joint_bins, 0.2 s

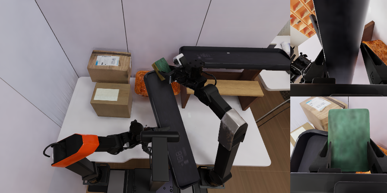R joints 32 108 -114 18 14 2, 422 -34 338, 68 69 -24, 69 -72 -11, 51. L joints -68 89 -42 -34 5 119, 179 -46 185, 44 -86 -28, 31 43 -84, 53. Camera -111 40 901, 55 2 -84, 2 -100 -1

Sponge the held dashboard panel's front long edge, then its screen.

132 120 149 118 129 127 27 137 125 125 132 123 127 32
